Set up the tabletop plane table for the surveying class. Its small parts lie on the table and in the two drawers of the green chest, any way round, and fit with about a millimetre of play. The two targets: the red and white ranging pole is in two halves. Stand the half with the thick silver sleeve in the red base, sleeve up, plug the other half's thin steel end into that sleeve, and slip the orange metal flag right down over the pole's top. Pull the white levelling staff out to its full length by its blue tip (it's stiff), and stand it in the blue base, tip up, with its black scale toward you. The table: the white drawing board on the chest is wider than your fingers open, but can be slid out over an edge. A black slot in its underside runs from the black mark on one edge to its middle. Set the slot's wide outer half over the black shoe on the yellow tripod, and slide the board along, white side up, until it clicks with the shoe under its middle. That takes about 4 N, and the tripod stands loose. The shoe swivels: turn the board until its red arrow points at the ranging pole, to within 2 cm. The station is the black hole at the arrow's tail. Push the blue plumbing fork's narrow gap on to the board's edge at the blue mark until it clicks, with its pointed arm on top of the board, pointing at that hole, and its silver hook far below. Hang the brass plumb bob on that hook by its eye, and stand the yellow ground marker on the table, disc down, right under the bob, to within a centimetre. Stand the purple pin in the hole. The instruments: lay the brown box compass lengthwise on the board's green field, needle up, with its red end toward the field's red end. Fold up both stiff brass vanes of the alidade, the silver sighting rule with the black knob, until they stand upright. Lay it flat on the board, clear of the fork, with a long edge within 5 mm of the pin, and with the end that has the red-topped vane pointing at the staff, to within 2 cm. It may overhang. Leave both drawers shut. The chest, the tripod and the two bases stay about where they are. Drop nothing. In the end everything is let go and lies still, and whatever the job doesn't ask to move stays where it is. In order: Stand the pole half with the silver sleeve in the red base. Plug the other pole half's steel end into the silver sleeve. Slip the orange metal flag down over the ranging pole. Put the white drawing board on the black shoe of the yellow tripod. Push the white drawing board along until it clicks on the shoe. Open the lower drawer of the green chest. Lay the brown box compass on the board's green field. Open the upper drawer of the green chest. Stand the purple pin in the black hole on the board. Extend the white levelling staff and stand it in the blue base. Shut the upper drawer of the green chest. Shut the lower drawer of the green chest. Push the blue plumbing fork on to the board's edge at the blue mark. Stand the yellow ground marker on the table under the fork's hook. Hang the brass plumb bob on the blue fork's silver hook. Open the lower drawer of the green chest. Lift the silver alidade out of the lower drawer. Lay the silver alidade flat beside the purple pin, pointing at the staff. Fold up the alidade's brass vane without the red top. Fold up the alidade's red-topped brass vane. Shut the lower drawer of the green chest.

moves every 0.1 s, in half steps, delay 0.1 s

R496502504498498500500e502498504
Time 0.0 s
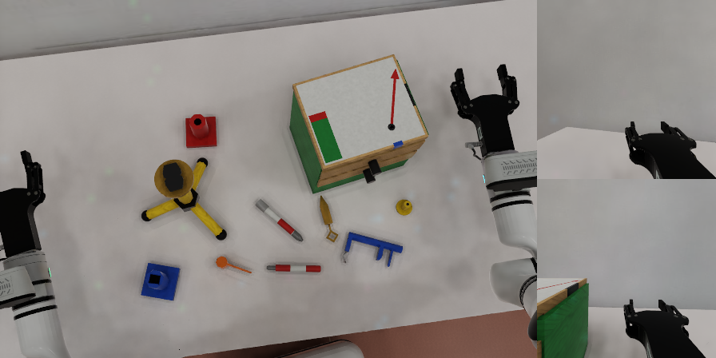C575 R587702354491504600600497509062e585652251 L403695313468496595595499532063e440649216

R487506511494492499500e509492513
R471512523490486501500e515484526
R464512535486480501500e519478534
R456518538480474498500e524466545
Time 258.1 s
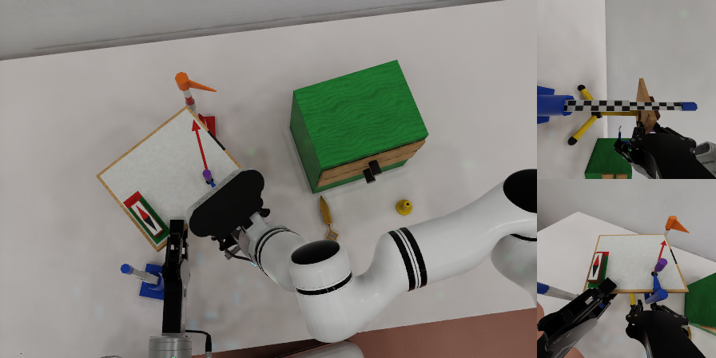C575 R488705293467586539577500564023e567630278 L472686286501499600499400499027e448649173

R545500474 L484502444
R558500482 L472502437
R543502496 L480502460e477488488
R548500505 L482504464e479490492
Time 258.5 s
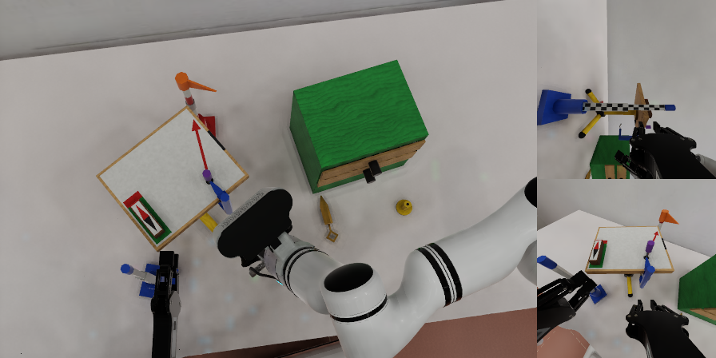C575 R496704289468586538577500564023e575631278 L468686275500500600499400500027e445645168

R564496507 L474500459
R575500510 L469504451
R575500512e572472503 L473502449
R577500510e576466500 L473502447
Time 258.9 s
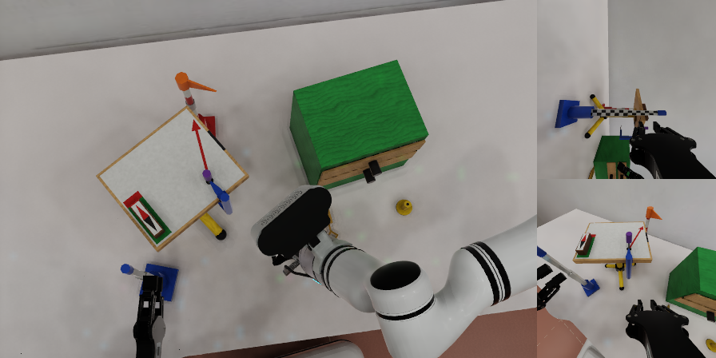C575 R509704289467586538576501565023e586629277 L463686266500499600499400499027e441642165

R575500514 L471502449
R577502514506506501500 L471500467496502500500
R579504512508510503500 L470496481494504499500
R576506506508510503500 L469494487492504497500
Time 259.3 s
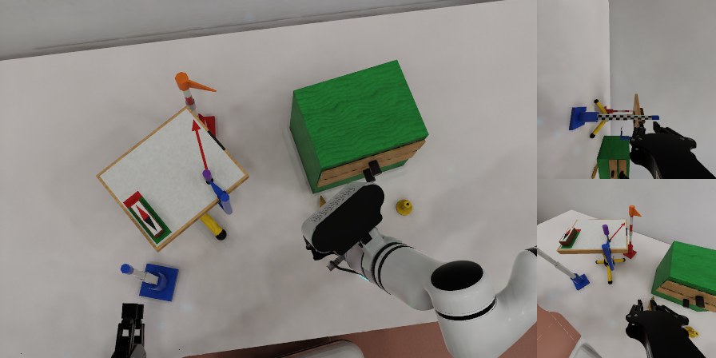C575 R523704291467584542578500562023e601625273 L457685259502501600498400501027e436637161

R575508510510512503500 L467494509486506501500
R578510508512514503500e568500441 L467490529480510502500e443448484
R576512508514514503500 L466488535480512502500
R574514508516514506500 L473494523479514508500
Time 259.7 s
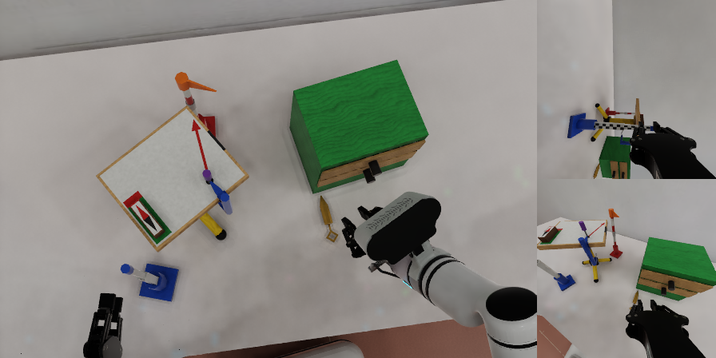C575 R537704294468579553584497555023e615625261 L449683264507512599498401512027e427629159

R575520510515518508500 L476494522479516512500
R572524505514516505500 L480494518481514512500
R566530505516516506500 L478496514480516516500
R567536509519518508500 L478496514478518518500
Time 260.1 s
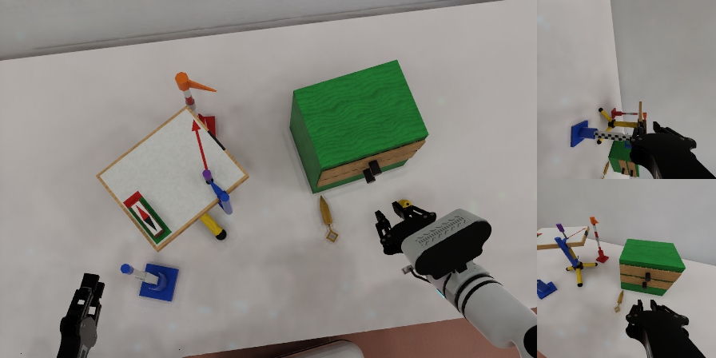C575 R550707297470569566590497544023e623627244 L445681268515527595509404526027e417618159

R546530503512512505500 L485496511487512513500
R534536501514512505500 L489500507486514517500
R531540513523518512500 L483500510482518522500
R528550503519516510500 L478492514481520526500
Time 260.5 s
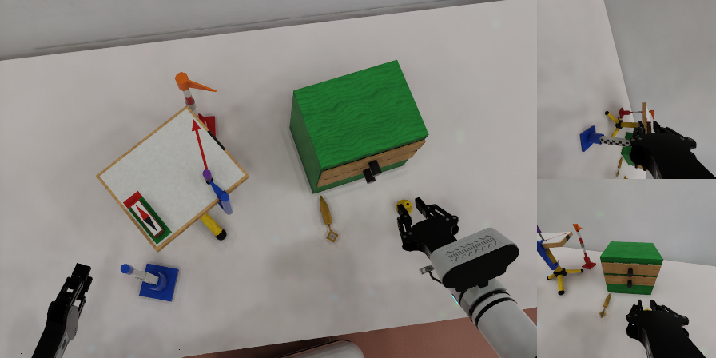C575 R560714300475557578595499531023e623633230 L441680271520540590525409534027e410609162

R512542501515510508500 L481500510479518526500
R504522502508504503500 L483498508481518526500
R498508498 L483500506481518526500
L483500506481516528500
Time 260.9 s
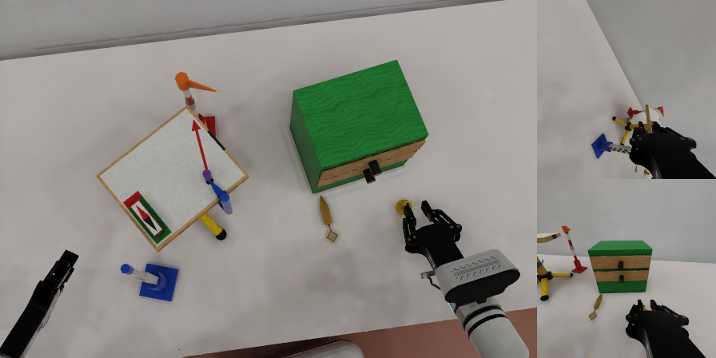C575 R562719301477551583596500527023e618639224 L436679274522555580547422541027e406604164

L483500506481516528500e506524499
L485504505481514526500
L483502508481514528500
L481498512483514530500
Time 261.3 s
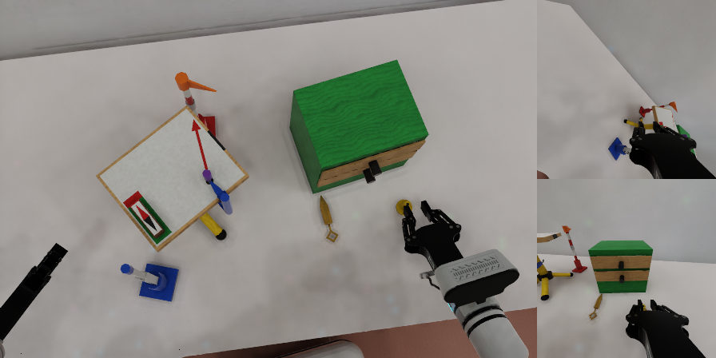C575 R561719301477551583596500527023e618639224 L432679275516570570566440545027e405606168

L478496514483512530500
L479496512483508526500
L481494512488504521500
L483494512490502517500
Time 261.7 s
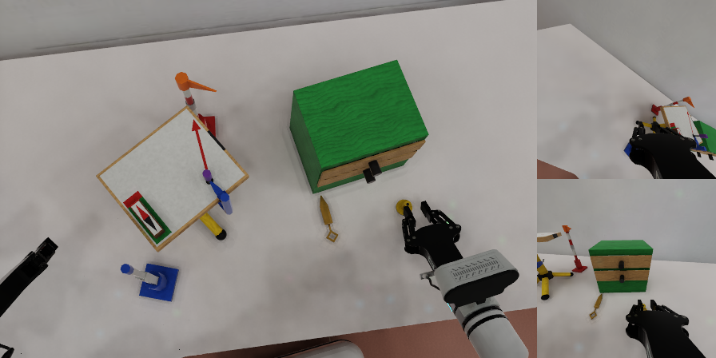C575 R561719301477551583596500527023e618639224 L428678277506580560577458548027e400606178

L487496511492502515500
L489496509493502513500
L487498507491500513500
L487498509491500513500
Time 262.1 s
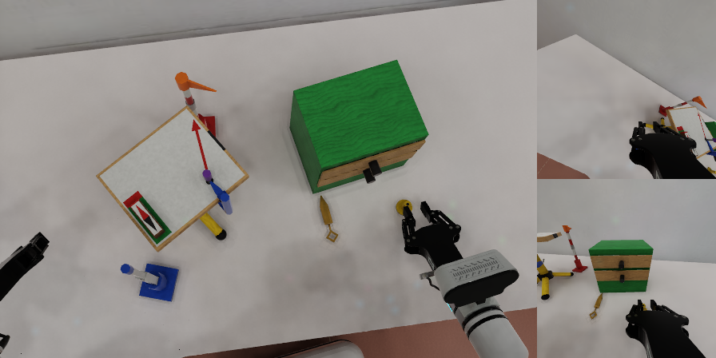C575 R561719300477551583596500527023e618639224 L425678278498584554581469550027e398605186

L493496507495502508500
L495496506
hold
hold
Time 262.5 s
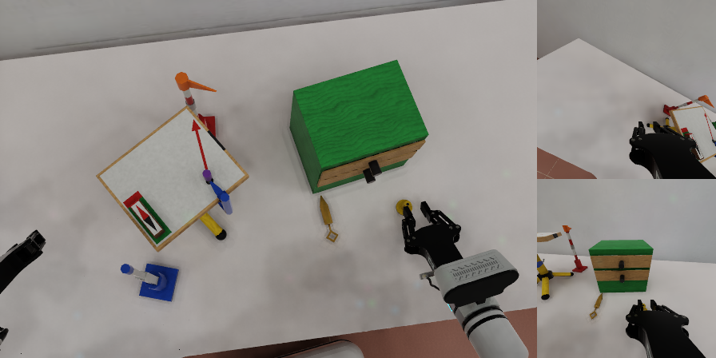C575 R561719300477551583596500527023e618639224 L424678279496585552582473550027e397604191

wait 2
R499510506
R497518510
R497522514
R494520516502502500500
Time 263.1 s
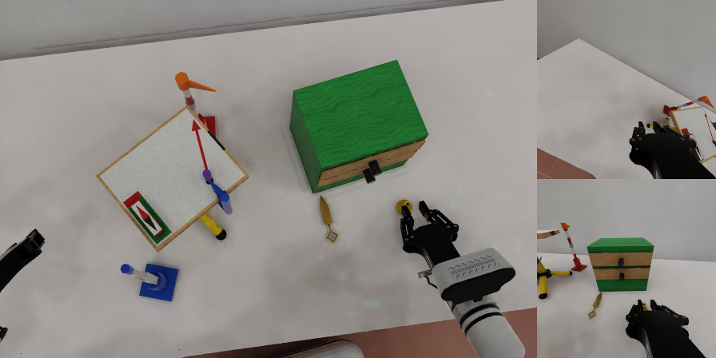C575 R561722302477551583596500527023e617640225 L424678279496585553582473550027e397604191

R495518514
R497510510
R501506510
R501508510
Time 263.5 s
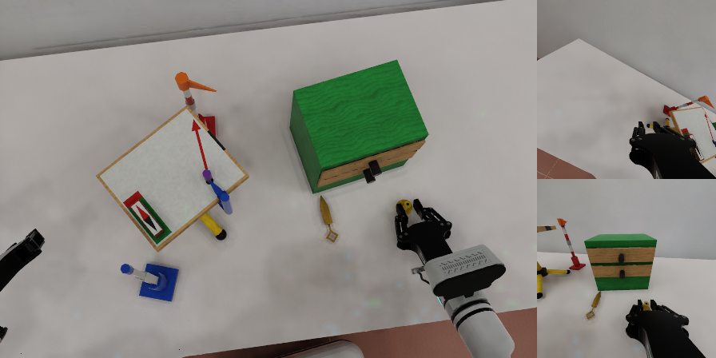C575 R560726303477551583597500526023e614643226 L424678279496585553582473550027e397604191

R499510512
R499508510
R499506508
R501508508
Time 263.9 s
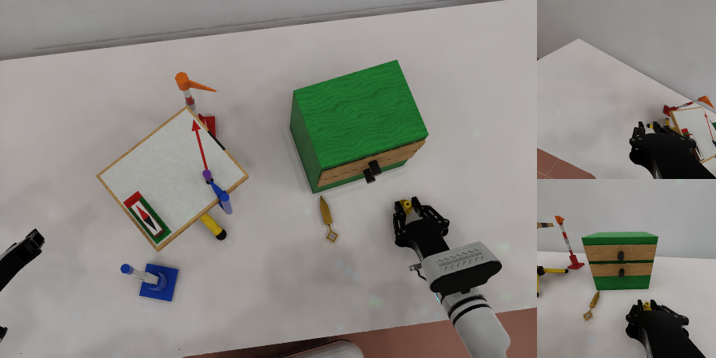C575 R560727305477551583597500526023e613644227 L424678279496585553582473550027e397604191

R501506506
R500500504
hold
hold
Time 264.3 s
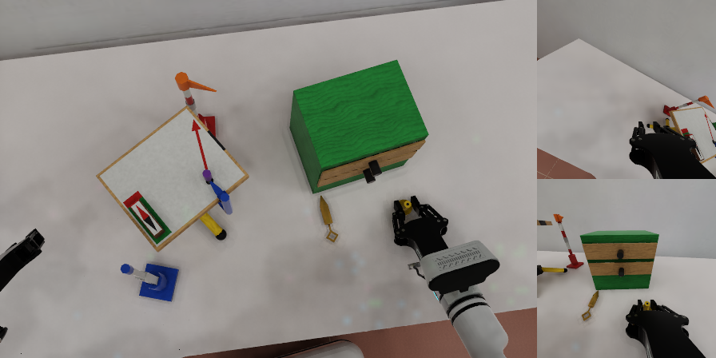C575 R560728305477551583597500526023e612644228 L424678279496585553582473550027e397604191

hold
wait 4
R500500500500500500476
R500500500500500500476
R500500500500500500488
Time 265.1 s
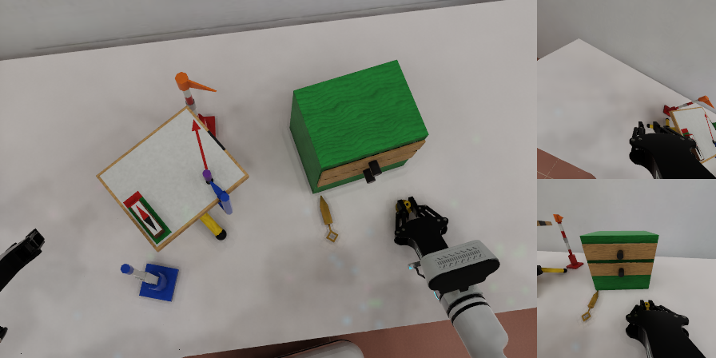C575 R560728305478551583597500526012e612644228 L424678279496585553582473550027e397604191

R500500500500500500488
R500500500500500500488
R500490500
R500478500
R494468495498498500490
R485466490498494500490
